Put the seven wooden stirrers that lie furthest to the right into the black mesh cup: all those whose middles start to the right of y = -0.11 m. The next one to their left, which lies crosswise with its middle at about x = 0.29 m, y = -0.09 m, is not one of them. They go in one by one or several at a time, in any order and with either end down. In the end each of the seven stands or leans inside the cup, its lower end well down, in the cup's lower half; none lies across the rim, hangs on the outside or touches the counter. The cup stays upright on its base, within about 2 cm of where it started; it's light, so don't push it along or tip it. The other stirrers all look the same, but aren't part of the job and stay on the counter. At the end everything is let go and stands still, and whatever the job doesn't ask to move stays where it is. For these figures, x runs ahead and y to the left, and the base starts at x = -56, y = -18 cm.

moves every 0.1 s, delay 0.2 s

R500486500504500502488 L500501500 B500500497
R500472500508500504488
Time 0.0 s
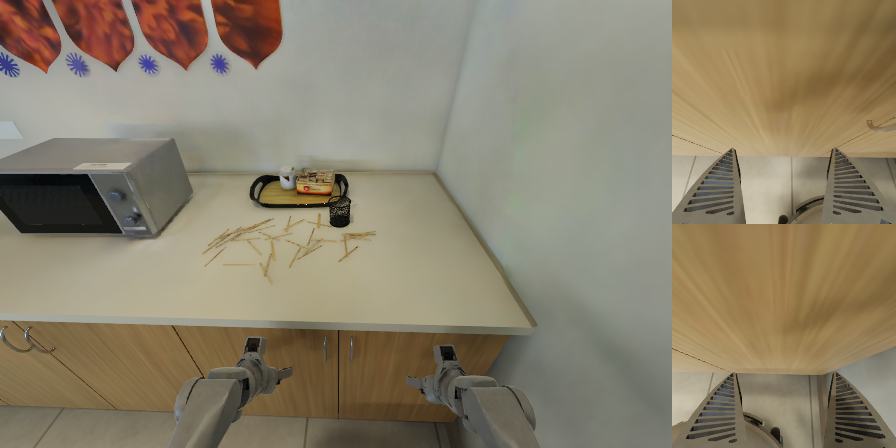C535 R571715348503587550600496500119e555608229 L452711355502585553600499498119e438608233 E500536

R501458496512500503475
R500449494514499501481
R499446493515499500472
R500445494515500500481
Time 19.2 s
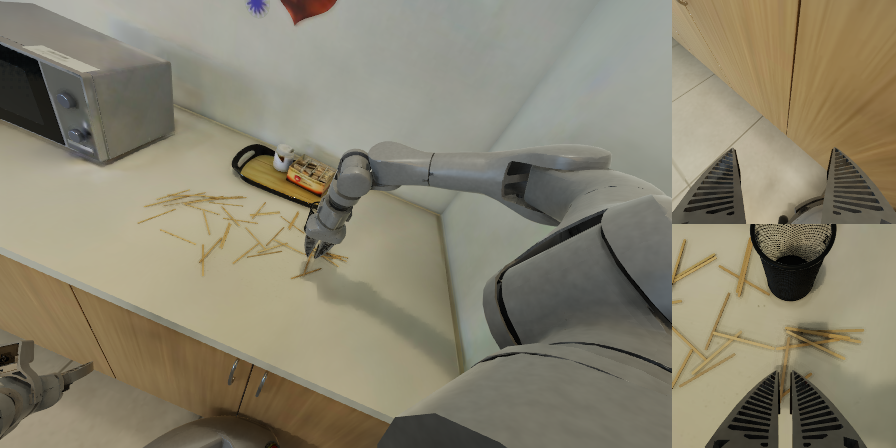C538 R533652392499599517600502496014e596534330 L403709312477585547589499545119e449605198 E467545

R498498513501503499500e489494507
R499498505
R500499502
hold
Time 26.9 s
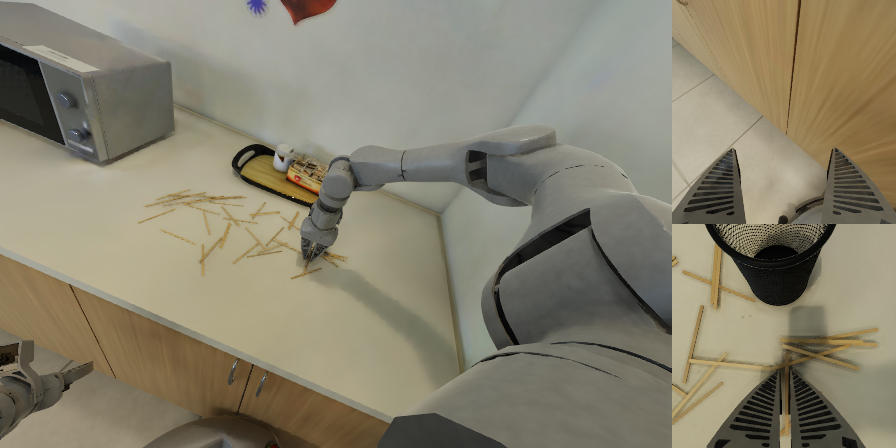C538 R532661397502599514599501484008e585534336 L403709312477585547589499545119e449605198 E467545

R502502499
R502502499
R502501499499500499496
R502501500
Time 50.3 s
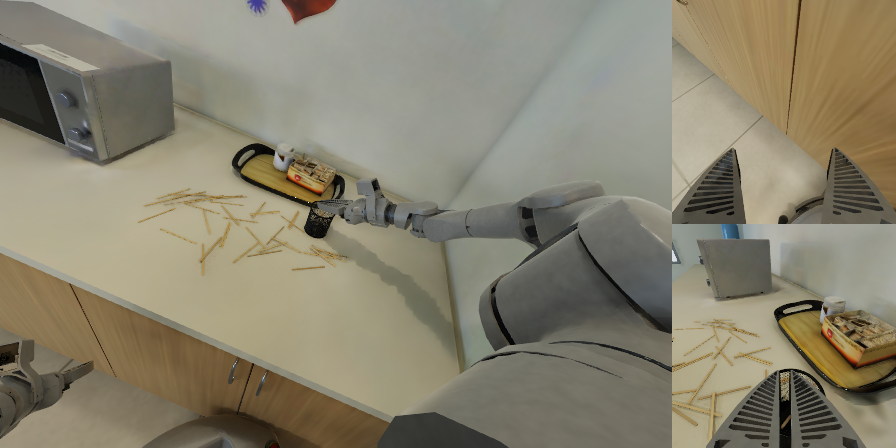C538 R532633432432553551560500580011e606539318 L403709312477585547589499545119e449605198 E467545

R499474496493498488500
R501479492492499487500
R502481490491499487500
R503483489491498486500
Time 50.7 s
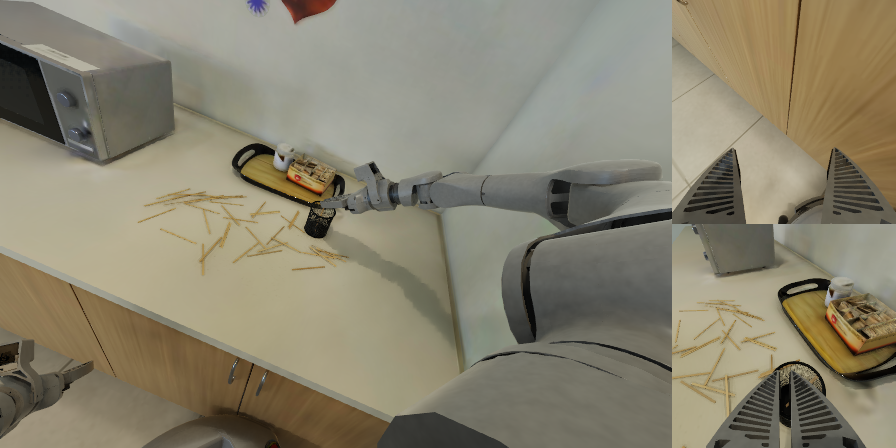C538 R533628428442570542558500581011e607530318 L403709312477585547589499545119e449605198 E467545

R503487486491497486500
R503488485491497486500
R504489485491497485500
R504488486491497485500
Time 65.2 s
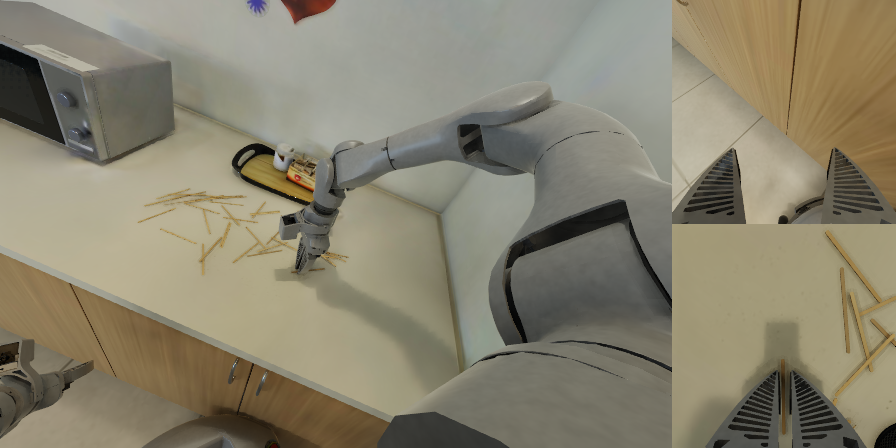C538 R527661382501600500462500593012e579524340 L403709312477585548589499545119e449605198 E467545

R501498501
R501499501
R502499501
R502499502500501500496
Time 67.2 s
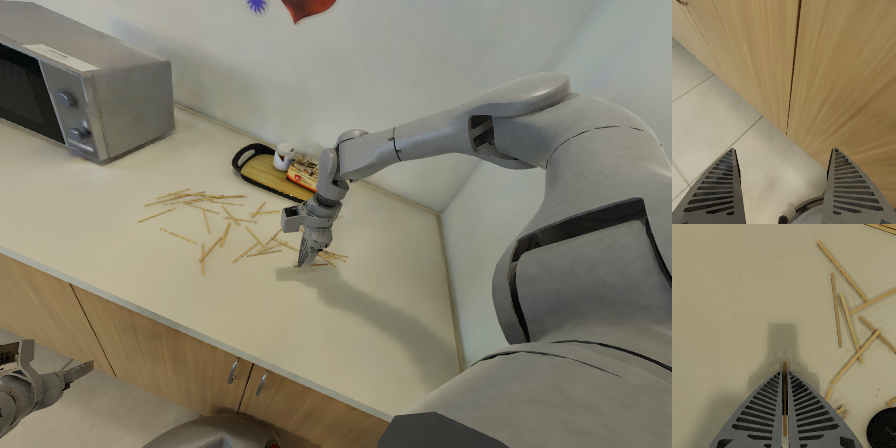C538 R527655382501600500466501594003e580520339 L403709312477585548589499545119e449605198 E467545

R499490507500508500500
R500497504
hold
R498499500
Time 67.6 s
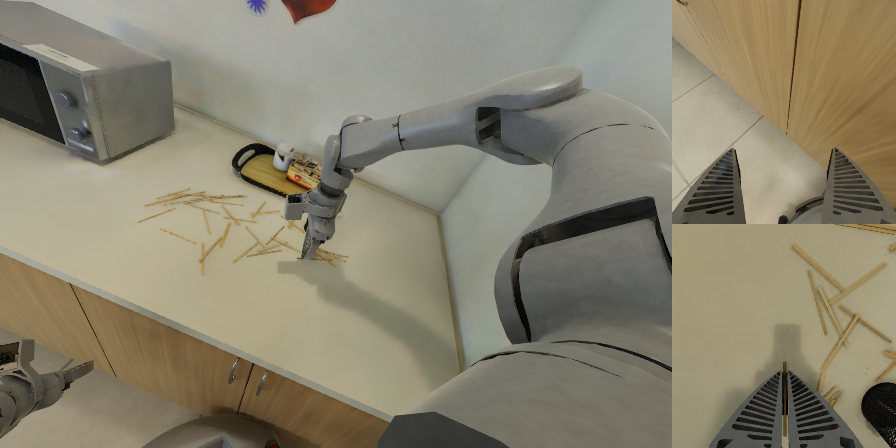C538 R528649384501600500478501598003e580519339 L403709312477585548589499545119e449605198 E467545

R498499500
R498500500
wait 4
R500493509500505503500
R499486519500510505500
R499479530500514507500
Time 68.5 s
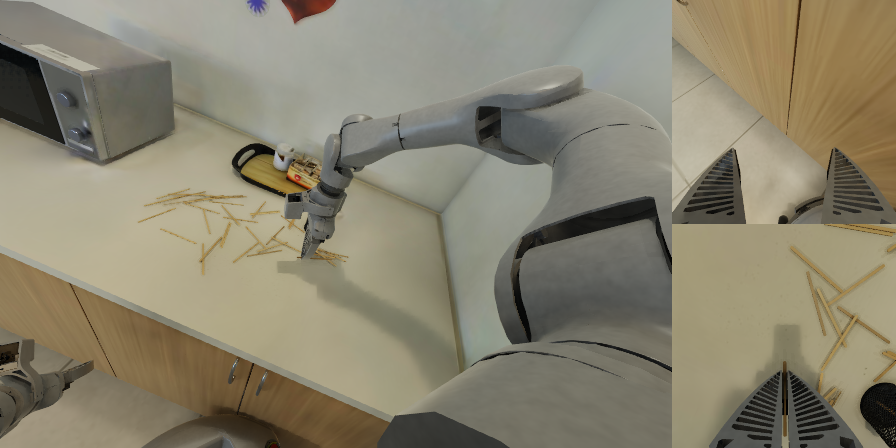C538 R527649385500600499480501598003e581519339 L403709312477585548589499545119e449605198 E467545

R499477534500517509500
R499476536500517509500
R500476535501517509500
R500476535502517508500
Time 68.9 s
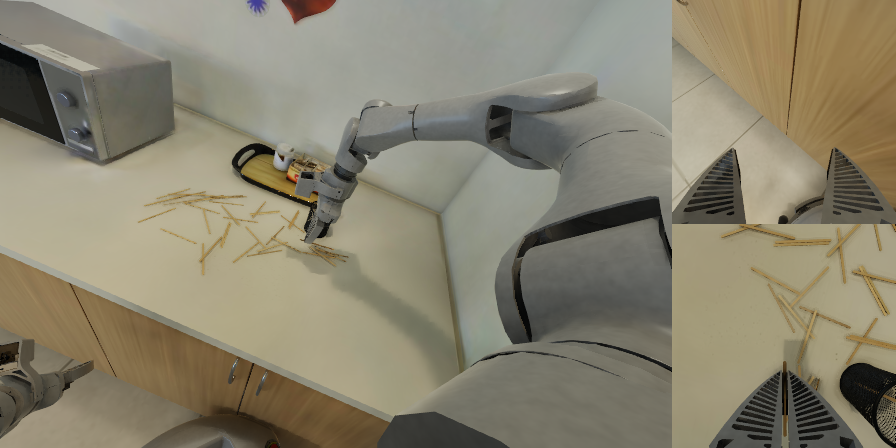C538 R526640396489599500501500600003e583519338 L403709312477585547589499545119e449605198 E467545

R503476536502518508500
R502475538503518508500
R503477538503517508500
R503477539504517508500
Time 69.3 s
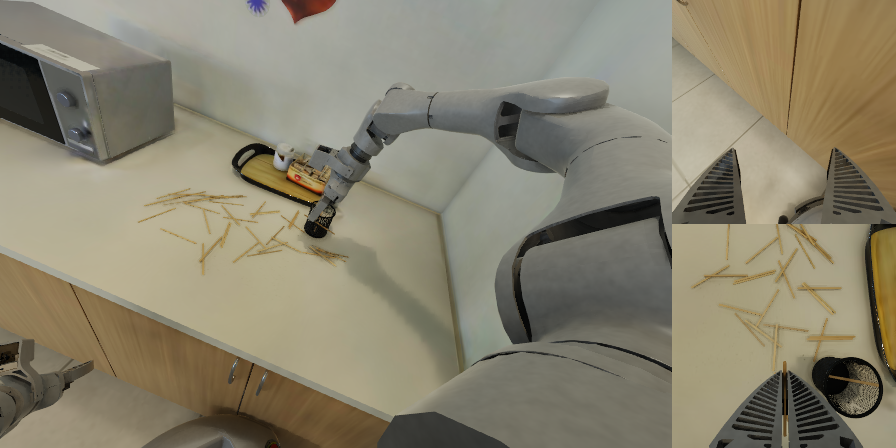C538 R525629410477597506525500597003e585520337 L403709312477585547589499545119e449605198 E467545

R504477539504517508500
R505477540505516509500
R505479542506515510500
R506492530508511511500
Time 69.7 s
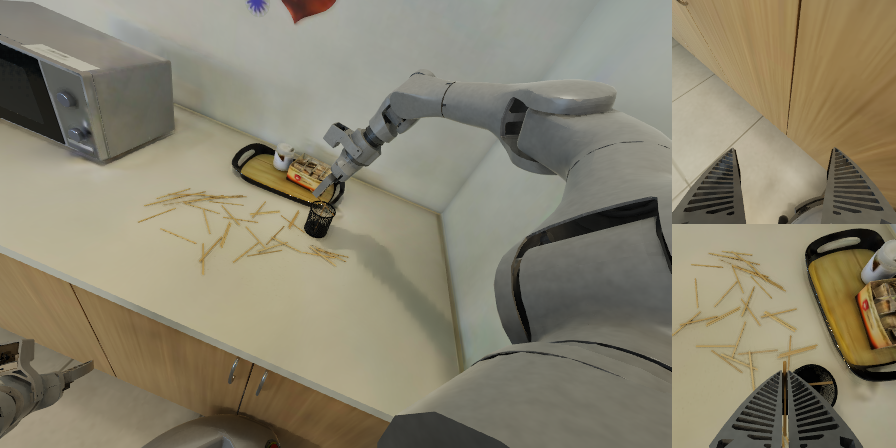C538 R524618426467593518548500588003e586521337 L403709312477585547589499545119e449605198 E467545

R507505520510506512500
R505508508506503509500
R505511503505502508500
R502513501507501509500
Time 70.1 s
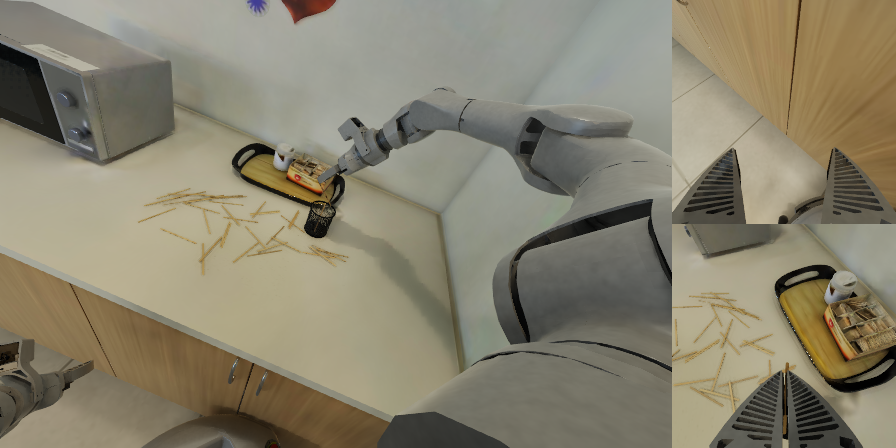C538 R526614437456584533559500581002e593525332 L403709312477585547589499545119e449605198 E467545

R505517499507501509500
R505514499504501506500
R506515498504501505500
R505517497505500506500
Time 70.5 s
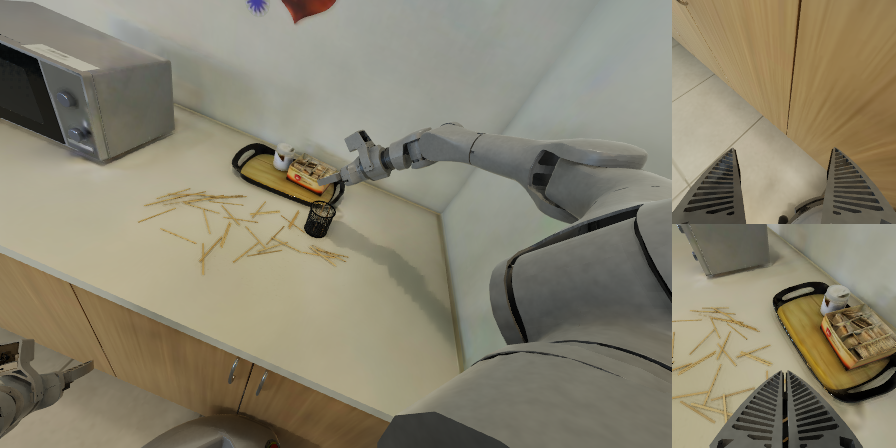C538 R526617438446574540560500580002e600531326 L403709312477585547589499545119e449605198 E467545

R506521495505500507500
R506519496505500507500
R506520496505501506500e505505493
R507520496504501506500e503504496
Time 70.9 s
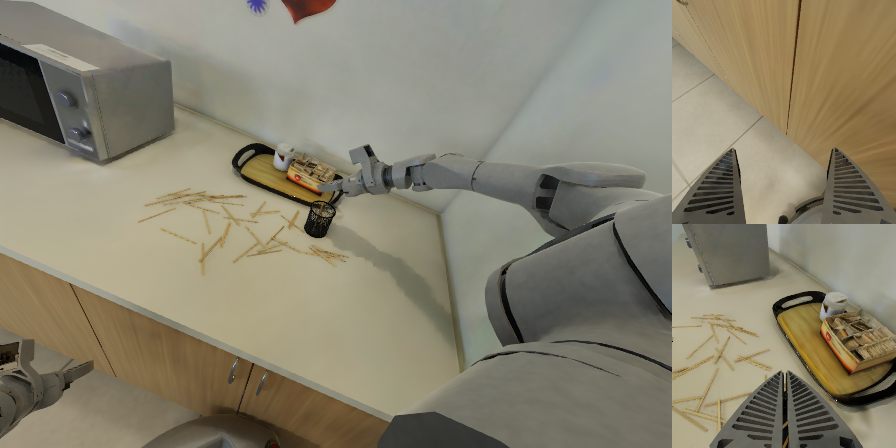C538 R527621437439565546560499580002e604536321 L403709312477585547589499545119e449605198 E467545

R502506503506500506500
R503512498505499505500
R505520494503500504500
R505521493502500503500
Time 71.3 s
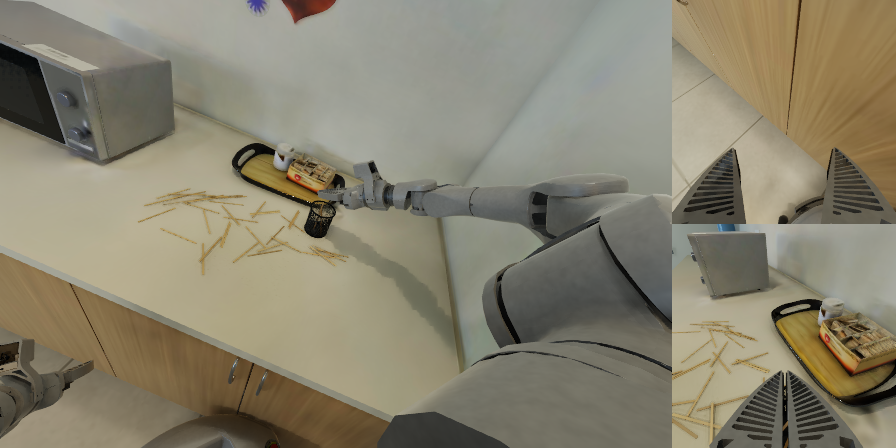C538 R529626437434555551561499580002e606539319 L403709312477585547589499545119e449605198 E467545

R506521493502499503500
R504516494
R503515495502500501500e495503505
R502512497503500503500e494504506
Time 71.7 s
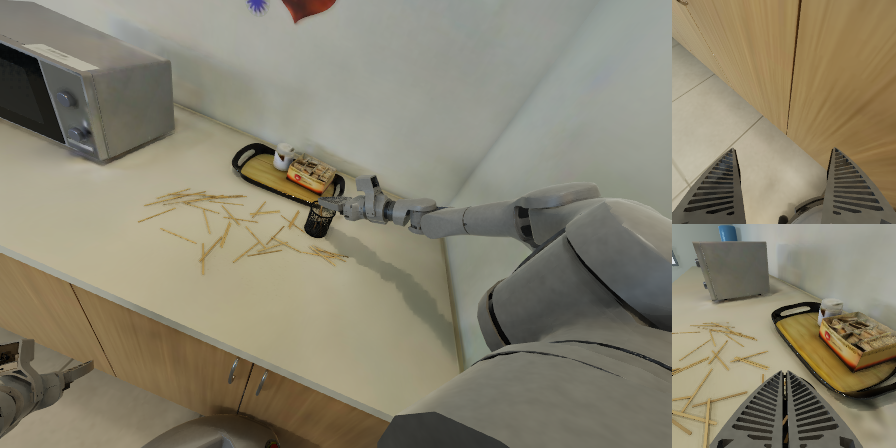C538 R531632435431550553561500580002e605542319 L403709312477585547589499545119e449605198 E467545

R499504500502499502514
R499506497500499499508
R501505497
R500503499
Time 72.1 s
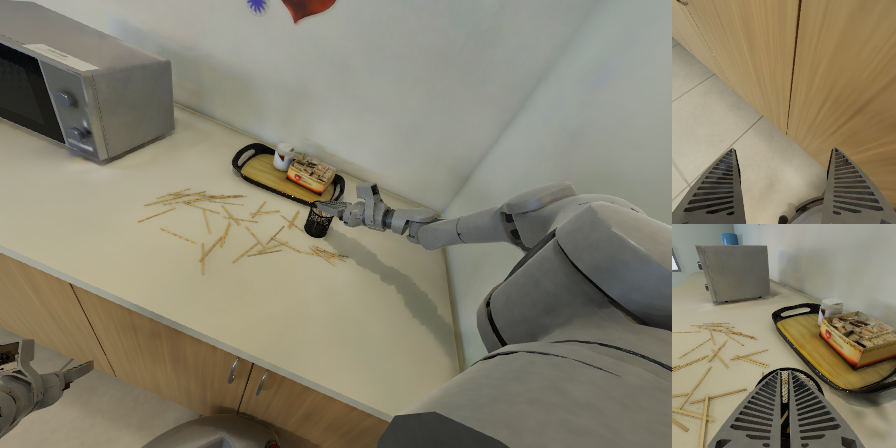C538 R531635434430546554561499580010e603544321 L403709312477585547589499545119e449605198 E467545

R501502500
R501502500
R501494500
R500484500
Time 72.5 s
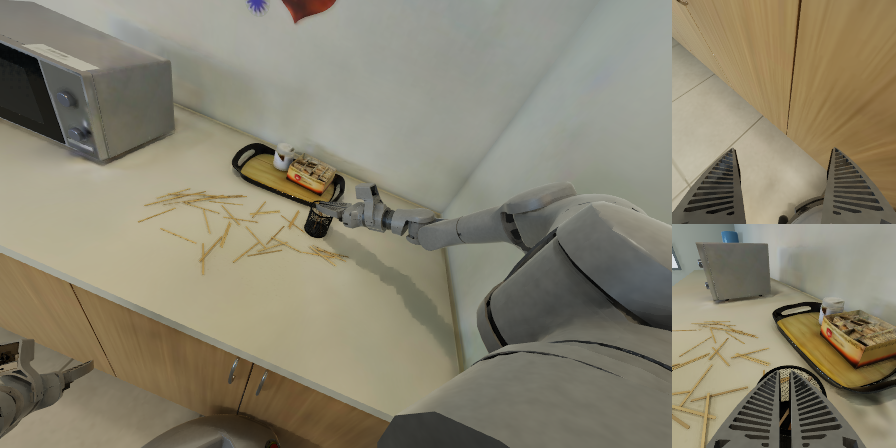C538 R531636434430547554560499580011e604543320 L403709312477585547589499545119e449605198 E467545

R501481501498500497500
R501483501495500494500
R500481499493501491500
R499481495491501488500e504474498
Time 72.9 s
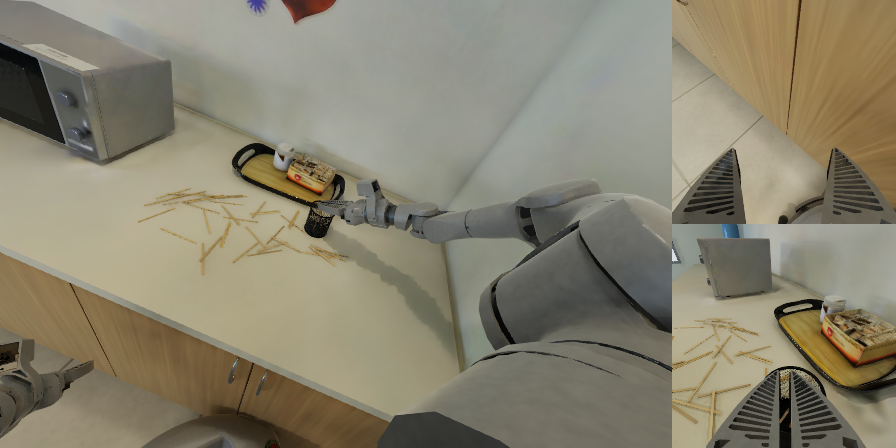C538 R532633432432552551560499580011e606539319 L403709312477585547589499545119e449605198 E467545

R498478494491501488500e500473503
R493471499493500488500
R494477495492499487500
R498484490490499486500
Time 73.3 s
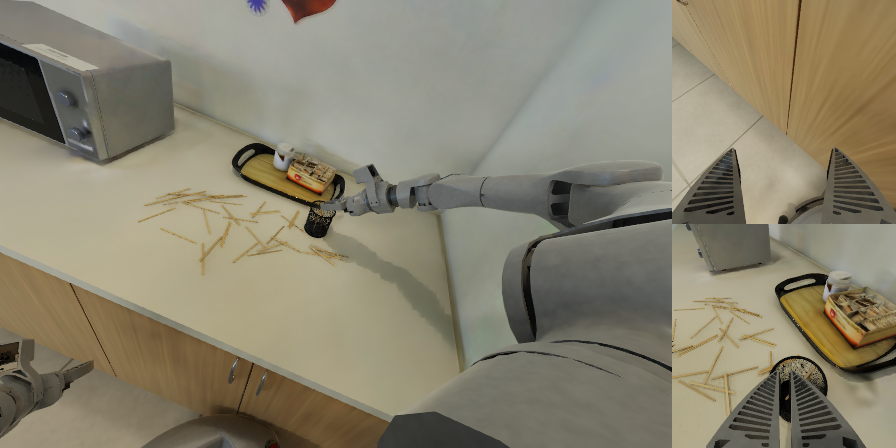C538 R534629428443570543561500579011e607530318 L403709312477585547589499545119e449605198 E467545

R499487489490500486500
R499488489490499485500
R499488489490499485500
R499490487490499486500e467481523
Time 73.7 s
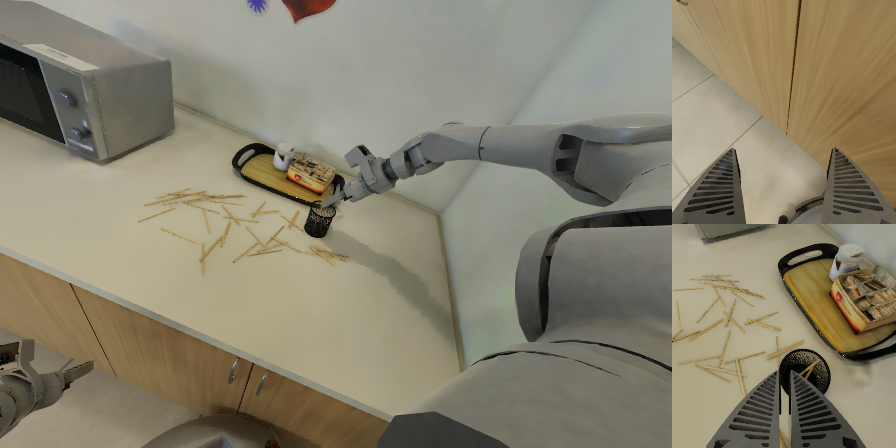C538 R534624423459586531561501579011e601519325 L403709312477585547589499545119e449605198 E467545

R501493485489499485500e463485523
R504497484488500485500
R501496484489500485500
R499494485489499485500
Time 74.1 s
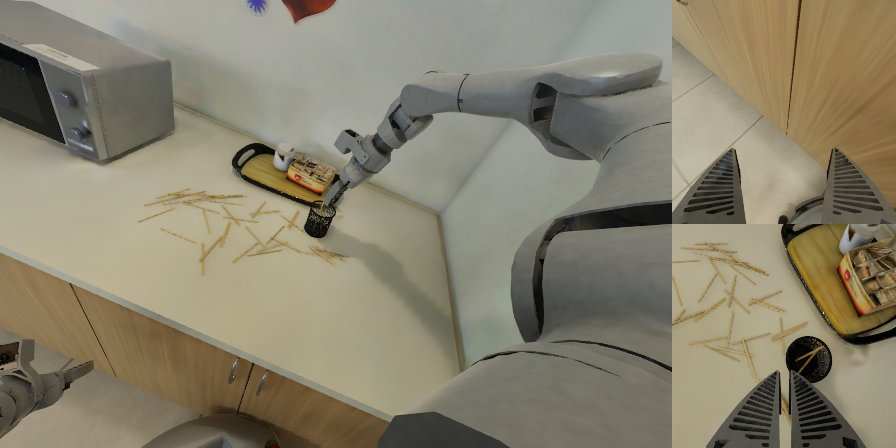C538 R535620418478596517561500580011e587510334 L403709312477585547589499545119e449605198 E467545

R498495487490499487500
R499496490492499489500
R500500493495499493500
R499502497
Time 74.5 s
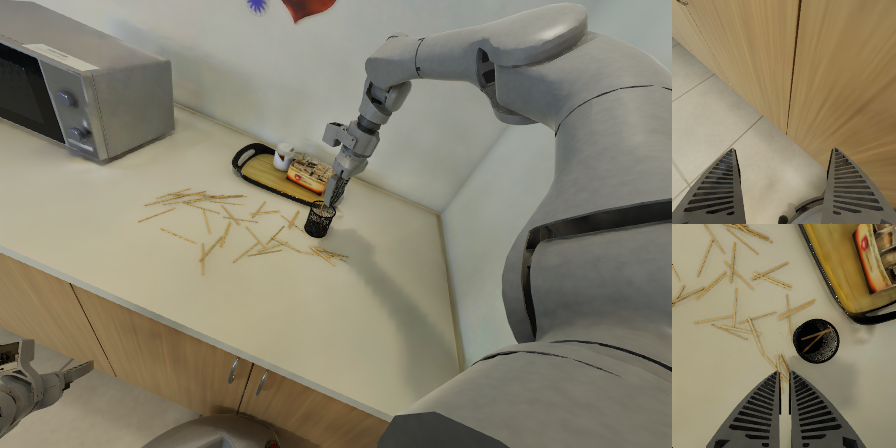C538 R535616412496600502560501580011e569507341 L403709312477585547589499545119e449605198 E467545

R501503499
R502503499
R501503499
R501502499
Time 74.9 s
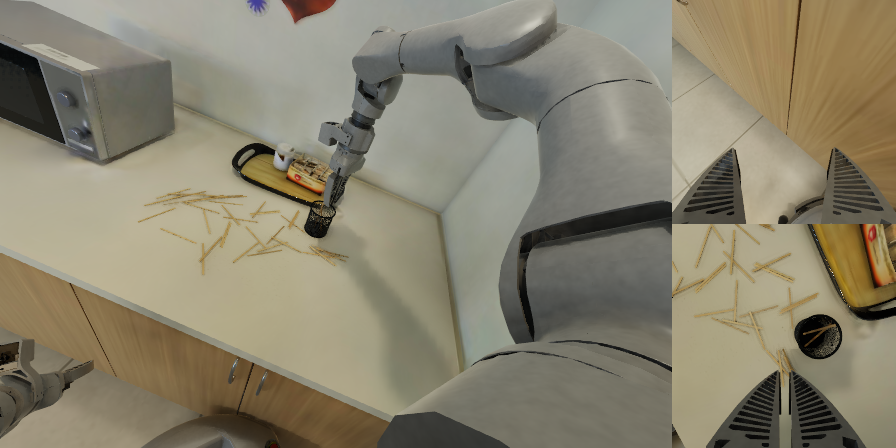C538 R535616411500600500560500580011e563508343 L403709312477585547589499545119e449605198 E467545

hold
hold
hold
R499513498e502507501
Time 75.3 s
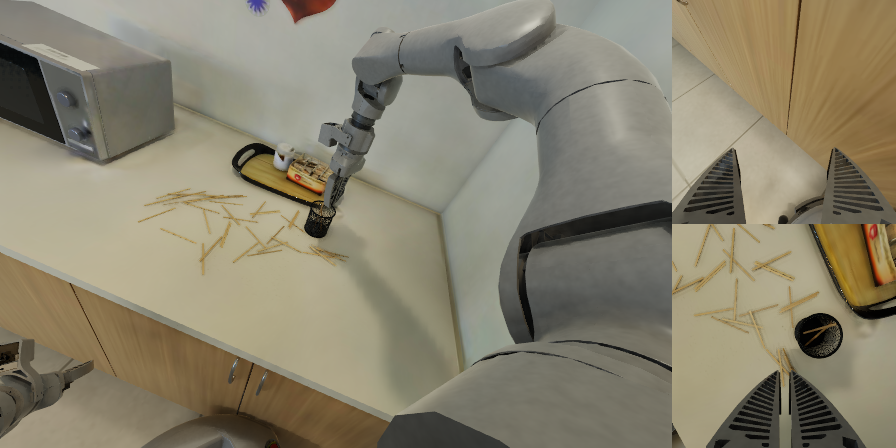C538 R535616411500600499560500580011e563509343 L403709312477585547589499545119e449605198 E467545

R498543495499496500500e504526504
R497575489499494500500e506547505
R501592485499494500500e509557503
R507585483499496500500e509554499
R508559486e508537498
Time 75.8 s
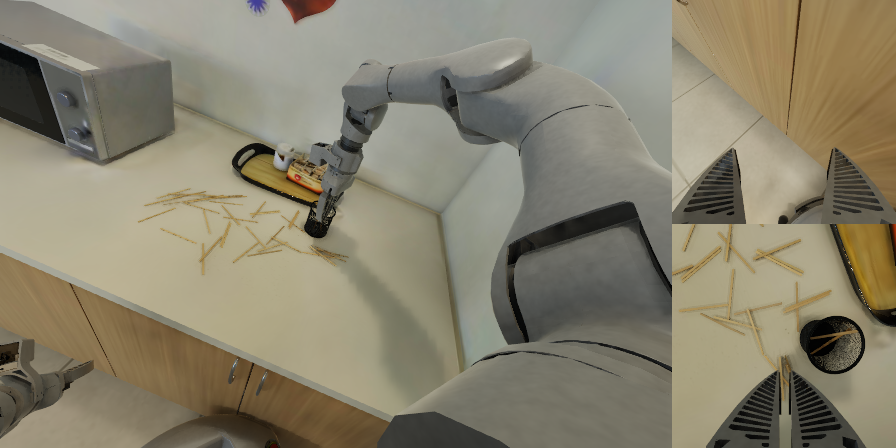C538 R533636410500600500555500584011e565519344 L403709312477585547589499545119e449605198 E467545

R506527492e504517498
R501507499
R498500502
R497500502
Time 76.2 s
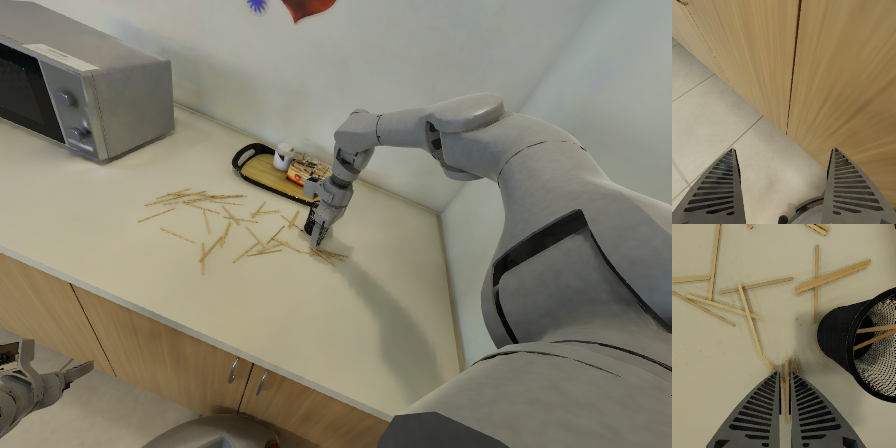C538 R536655405501600499553501585011e567532343 L403709312477585547589499545119e449605198 E467545

R497500502
R498500501
hold
hold
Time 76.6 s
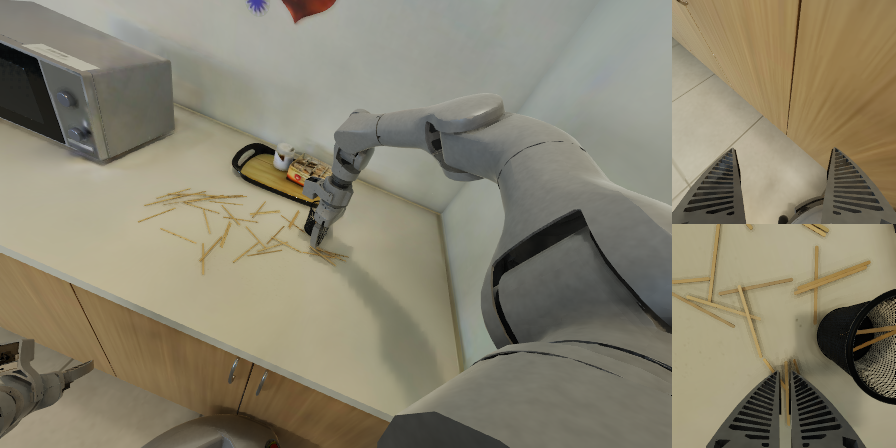C538 R535655406500600499553500585011e567532343 L403709312477585547589499545119e449605198 E467545

hold
R499501500500499500500
R499502501
R500503500
R500503500
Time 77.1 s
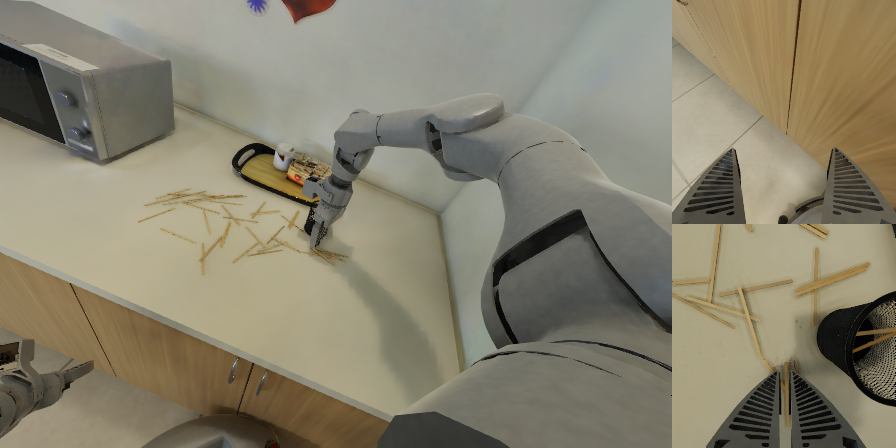C538 R535655406500600500553500585011e567532343 L403709312477585547589499545119e449605198 E467545

R500503500499499500500
R499503500
R501503500
R502504499500499499500
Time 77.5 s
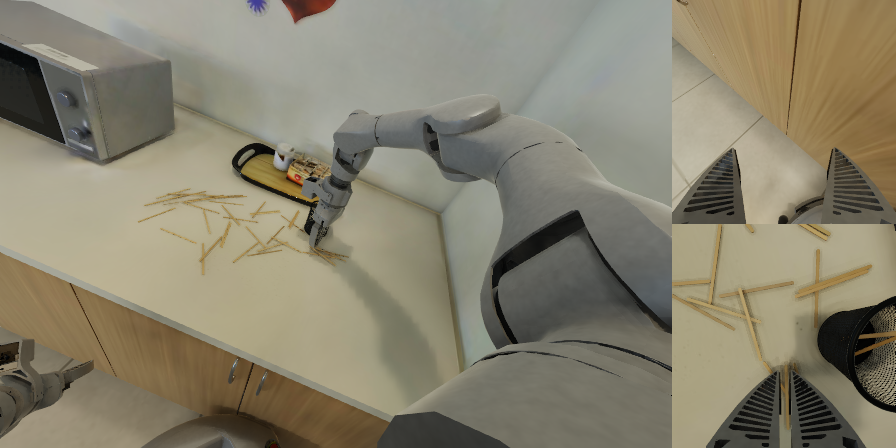C538 R534656406499600499552501585011e567533343 L403709312477585547589499545119e449605198 E467545

R501504499
R501504500
R501504500500499500500
R501504500
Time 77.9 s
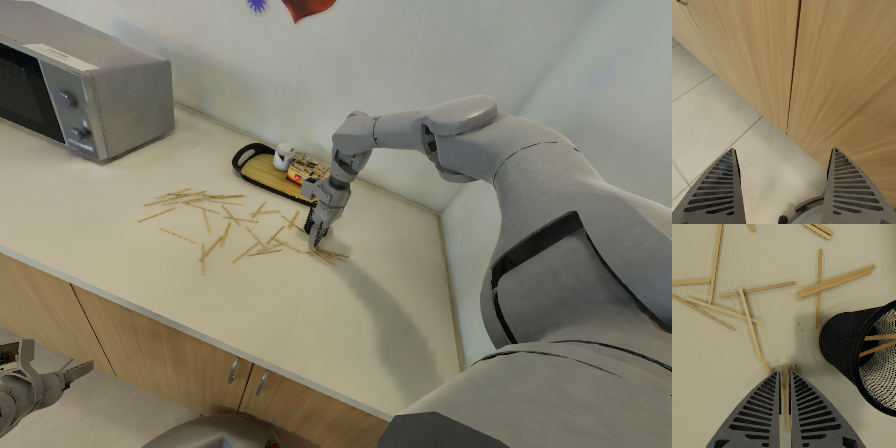C538 R534657406500600499551501586011e566534344 L403709312477585547589499545119e449605198 E467545

R502504500
R502504500500499499500
R501503500
R501503500
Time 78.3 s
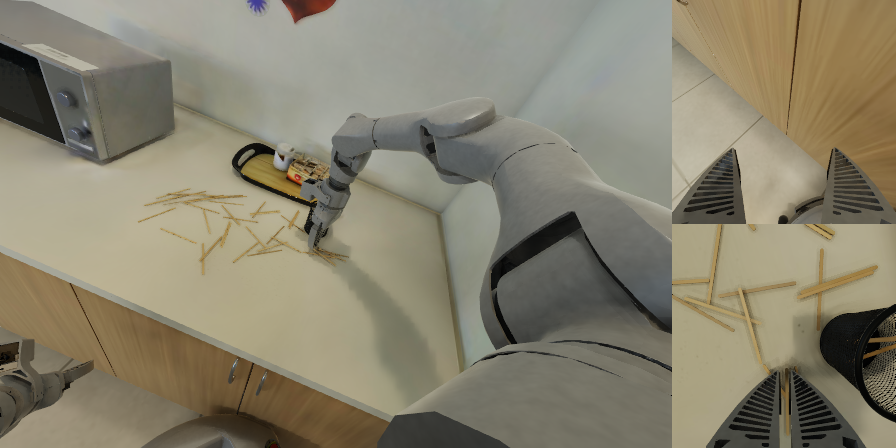C538 R534658406499600500551501586011e566534343 L403709312477585547589499545119e449605198 E467545

R502504500500499500500
R501504500
R502503499
R502503499
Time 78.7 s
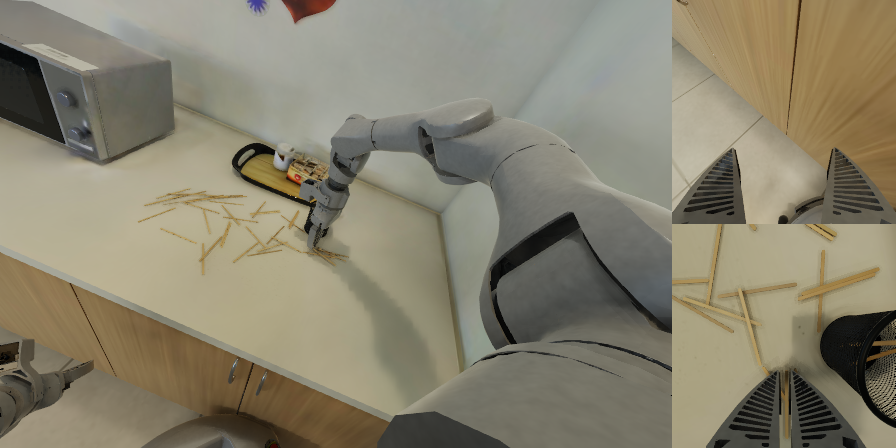C538 R533658407499600500550500587011e566535343 L403709312477585547589499545119e449605198 E467545

R502504499
R502504499
R501503500
R501503500
